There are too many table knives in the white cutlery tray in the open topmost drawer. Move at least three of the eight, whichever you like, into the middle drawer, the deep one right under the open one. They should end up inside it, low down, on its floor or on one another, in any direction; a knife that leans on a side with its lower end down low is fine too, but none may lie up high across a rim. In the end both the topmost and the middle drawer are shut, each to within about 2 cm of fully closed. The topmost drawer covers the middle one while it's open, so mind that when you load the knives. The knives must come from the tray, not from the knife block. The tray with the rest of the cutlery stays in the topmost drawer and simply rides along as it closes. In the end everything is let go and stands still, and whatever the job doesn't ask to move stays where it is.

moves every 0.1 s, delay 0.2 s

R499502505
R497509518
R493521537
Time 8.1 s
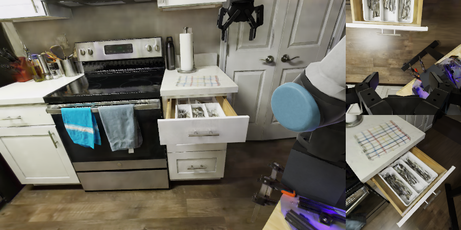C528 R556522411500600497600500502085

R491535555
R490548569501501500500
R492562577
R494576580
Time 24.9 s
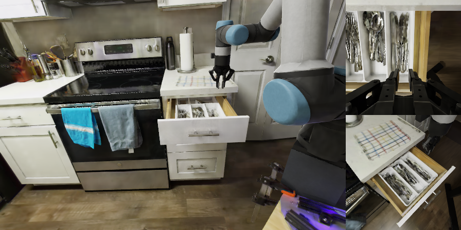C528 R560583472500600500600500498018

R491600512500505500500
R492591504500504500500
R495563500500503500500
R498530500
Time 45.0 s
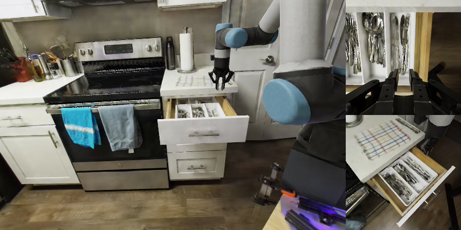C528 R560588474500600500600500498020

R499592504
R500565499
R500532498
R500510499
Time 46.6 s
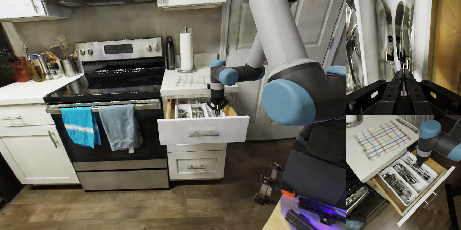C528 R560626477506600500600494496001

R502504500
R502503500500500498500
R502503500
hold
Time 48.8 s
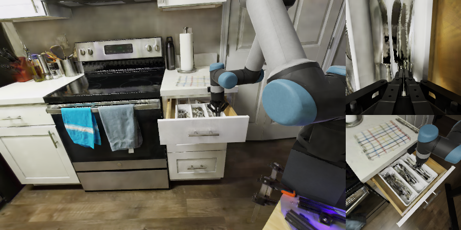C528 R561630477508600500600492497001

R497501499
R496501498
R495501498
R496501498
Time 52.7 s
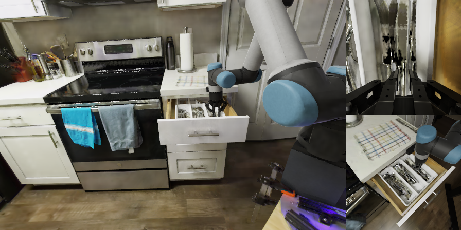C528 R559630478509600499599491495016

hold
hold
hold
hold
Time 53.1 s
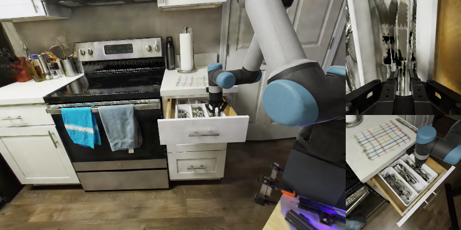C528 R559630478509600499599491495016

hold
R500500500500500499484
R500500500500500499484
R500500500500500500485
R500500500500500500491
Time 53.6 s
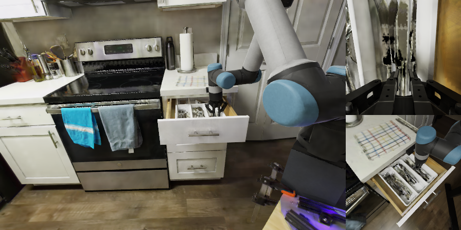C528 R559631478510600499599490495009

R500500500500500500491
R500500499500500500491
hold
hold
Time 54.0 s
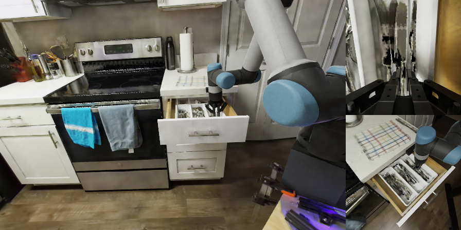C528 R559631478510600500599490495009

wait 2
R500496500
R500492500
R498487500500500504491
R495484500501500509491
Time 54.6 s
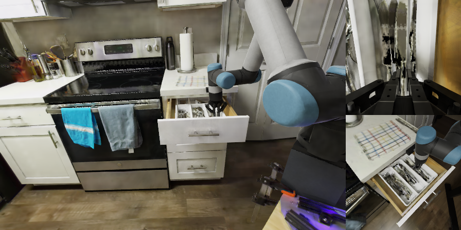C528 R559630478509600499599491495009

R495485501501500510491
R497490502501500506491
R499495502
R500497501
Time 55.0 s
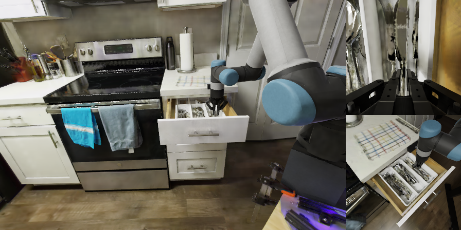C528 R557626477500600499600500495009

R500497501
R500497502
R500498501
hold
hold
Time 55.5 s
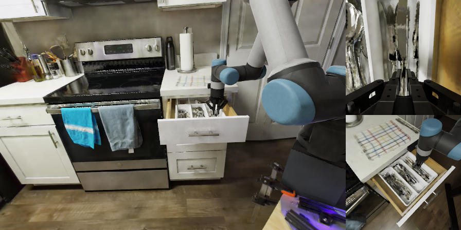C528 R557625478500600500600500495009

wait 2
R500494499
R500479494497501500491
R500459486495503501491
R499441477492504501491
R500429468492505501491
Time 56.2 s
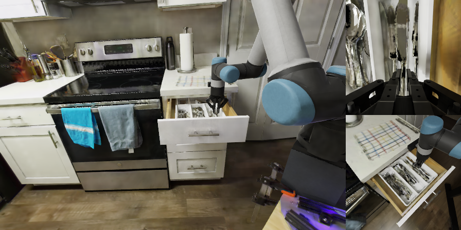C528 R557619476500600497600500494009

R500424460490505501491
R502426453491505501491
R502435453491504501491
R502449459493503500491
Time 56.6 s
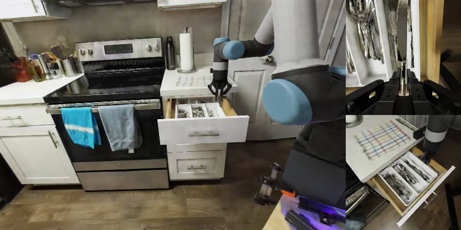C528 R558593463498599486599500487009

R501468472495502500491
R500487486
R500498495
hold
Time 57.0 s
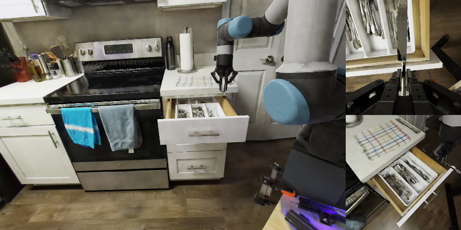C528 R558579452497598480599500485009

R500501499
R500501499
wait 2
R501501506
R503500527502499500491
R508499556504498501491
R513499584506496501491
R520502603507496500491
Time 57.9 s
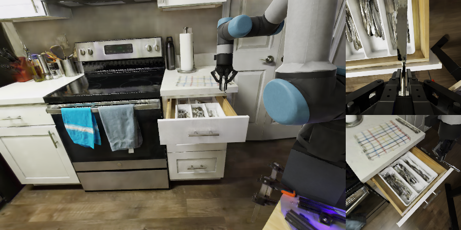C528 R559579457497598481599500485009

R527506613508495499491
R534510616508495499491
R538514612508494499491
R539517602507495499491
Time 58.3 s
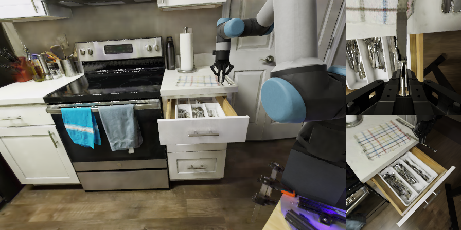C528 R566580492498599489600501490009

R537518586507496498491
R532515566505497498491
R522511541503497499491
R511505518
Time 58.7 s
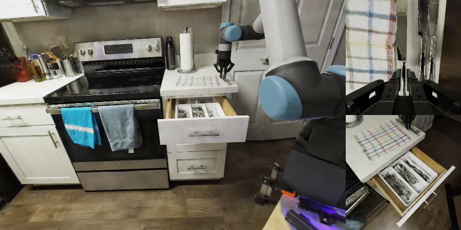C528 R578585527499600498600501496009

R503502505
hold
hold
hold
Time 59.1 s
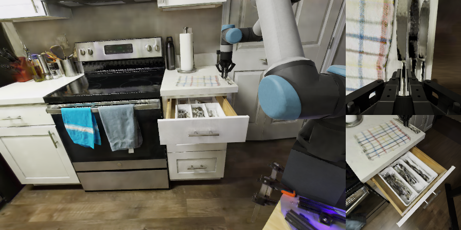C528 R582587535500600499600500498009

hold
R501505500
R501509500
R501510500
R500506500500500500514
R500503500500500500507
R500502500500500500507
hold
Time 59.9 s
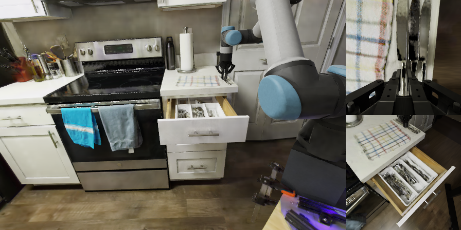C528 R582589535500600500600500498018

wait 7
R500494499
R500488499
R500482500
R500480501
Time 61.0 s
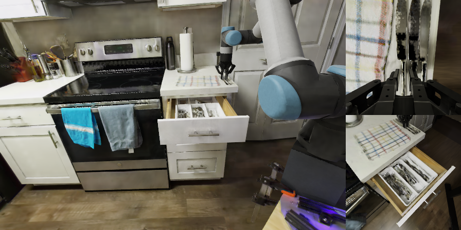C528 R582589535500600499600500498016

R500479501
R500480501
R500485502
R500490502
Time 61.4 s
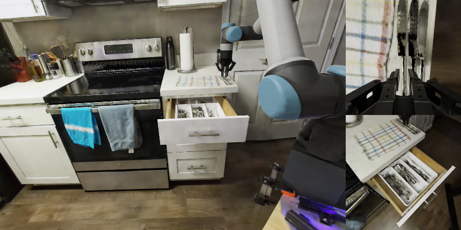C528 R582584534500600499600500498016

R500493502
R501493502
R500493502
R500494502
R500495501
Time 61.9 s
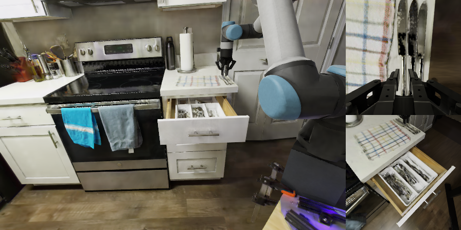C528 R582582534500600499600500498016

R500497501
R500498500
hold
hold
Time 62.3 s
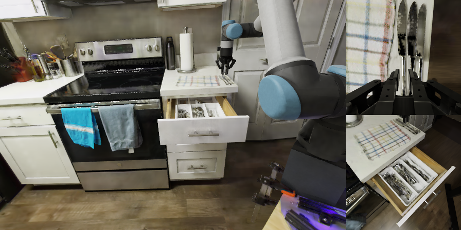C528 R582581535500600500600500498016

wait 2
R496500497500499499500
R484501489501494499500
R466502475502487498500
R448503459503479498500
R435503444503474497500
R428503429504469496500
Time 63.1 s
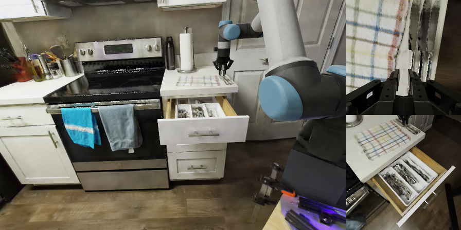C528 R573582527501600502599498512016

R426504414504465496500
R429505401505461495500
R435506391505459495500
R445507384506458495500
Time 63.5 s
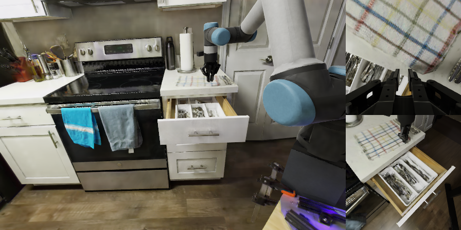C528 R547583498504600508586493551016

R457507380505459495500
R470508381505460495500
R482508386505463494500
R493508396506466495500
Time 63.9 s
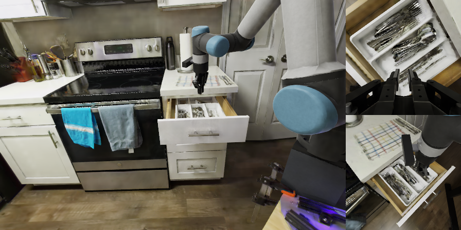C528 R532585461504599516554485582016

R501506409505470495500
R507505425504475497500
R508504445503481497500
R506504466502489498500
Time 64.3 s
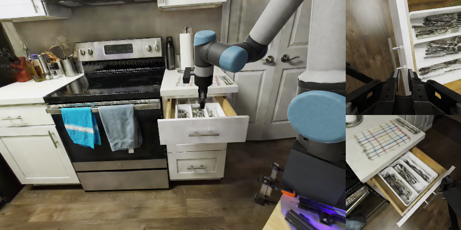C528 R529588425502597523516476596016

R503502485501495499500
R501501496
hold
hold
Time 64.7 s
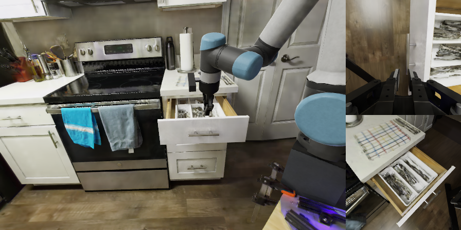C528 R531589413500597526502474597016

hold
R499505501
R495517504
R490534508
R487552510
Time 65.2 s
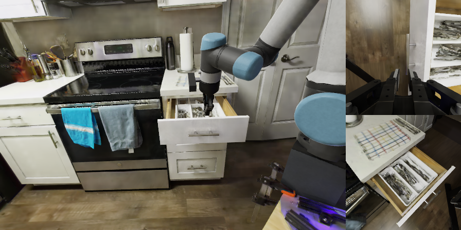C528 R531590414500597526502474597016

R487564509
R490571505
R494572500
R499567496
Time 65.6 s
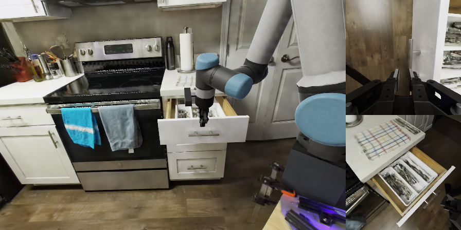C528 R527608417500597526502474597016

R502555493
R502537494
R501518496
R500505499
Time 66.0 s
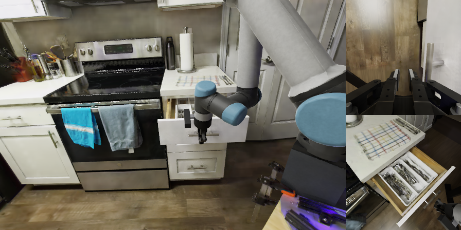C528 R526631415500597526502474597016

hold
hold
hold
R501501506500500500484
R501501512500500500484
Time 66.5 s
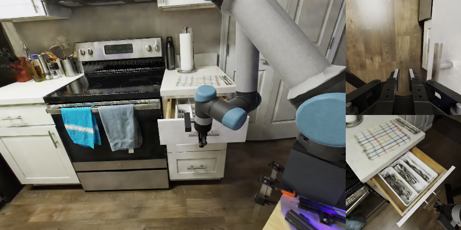C528 R526632415500597526502474597016

R501501517500500500485
R500501512
R500501509
R500501507
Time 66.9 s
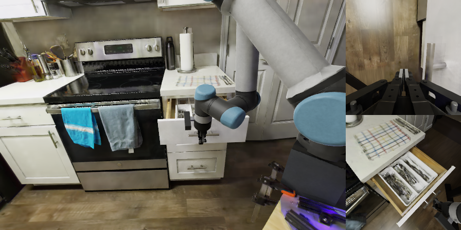C528 R526632420500596526502474596001

R501501509501500500499
R501501509
R501501510
R501501511501500499499
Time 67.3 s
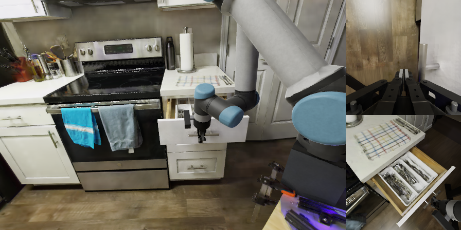C528 R526632422500596527502473596001

R501501514
R501501515502500500499
R501502517502500500499
R501502517
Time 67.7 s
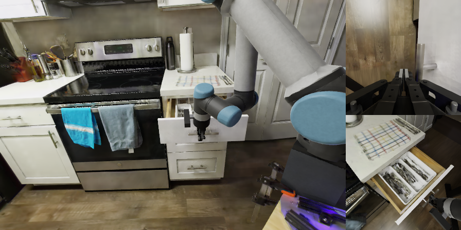C528 R526632426501596528502472596001

R501502518502500500499
R501501518502500500499
R501501517503500500499
R501501516
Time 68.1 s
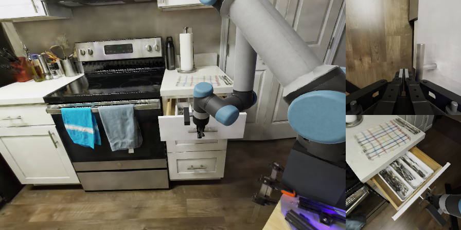C528 R527632432500595531502469595001

R501502516502500500499
R501502517
R501502517502500500499
R502502517502500499499
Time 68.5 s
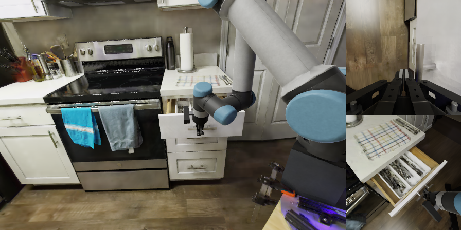C528 R526633439500594534502466594001

R502502517503500499499
R502502518
R501501517502500500499
R501501516
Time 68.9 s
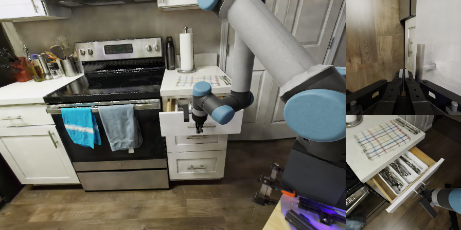C528 R527633445501593537502463593001

R501502516502500500499
R502502517502500500499
R502502517503500500499
R502502517
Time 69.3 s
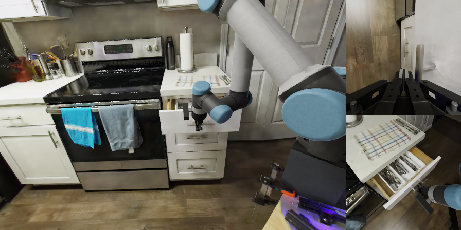C528 R527633450501592538502462592001

R501502517502500500499
R501502518502500500499
R501502517
R502502516502500499499
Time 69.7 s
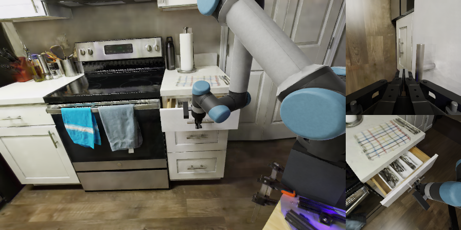C528 R527633456500591541502459591001

R502502516502500499499
R502502516502500500499
R501502517502500500499
R501502517502500500499
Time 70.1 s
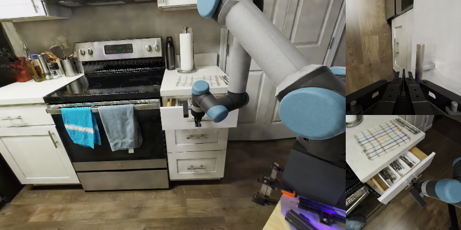C528 R527633462501590544501456590001

R501502517502500500499
R502502517502501500499
R501502517502501500499
R501502516502500500499
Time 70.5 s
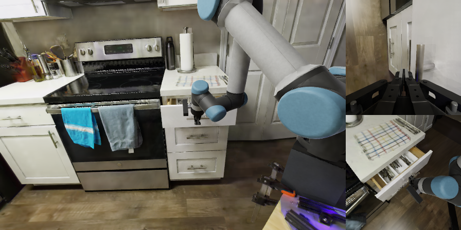C528 R527633468501589546502454589001

R501502516502500500499
R502502516
R501502517502500499499
R502502517502500500499
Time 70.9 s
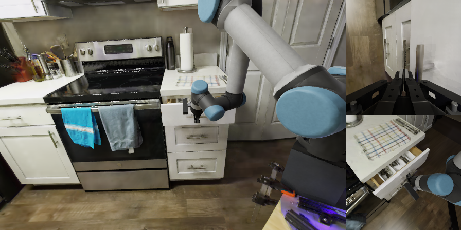C528 R527633473501587548502452587001

R502502517503500500499
R502502517
R501502517502500499499
R501503516
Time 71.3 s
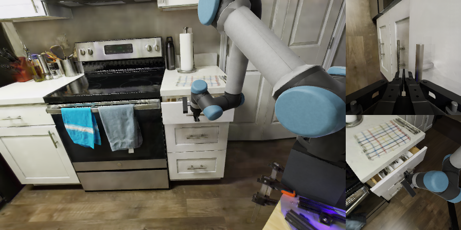C528 R527633479501586551502449586001

R502503516502500500499
R502503516
R502502516502500500499
R501502517502500499499
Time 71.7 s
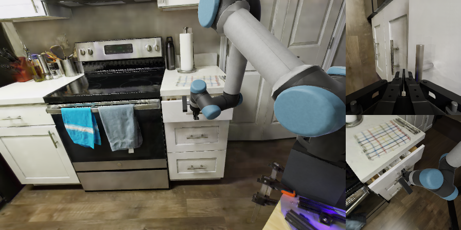C528 R528633486501584553502446584001

R501503516
R501503516502500500499
R502503514
R502503513502500500499
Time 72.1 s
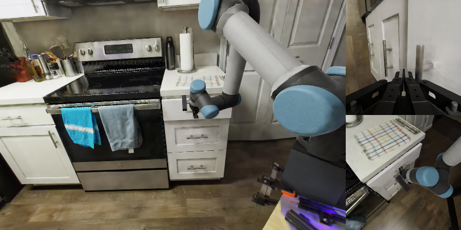C528 R527633491501583555502445583001

R502502511
R501498502
R501493494
R500490488
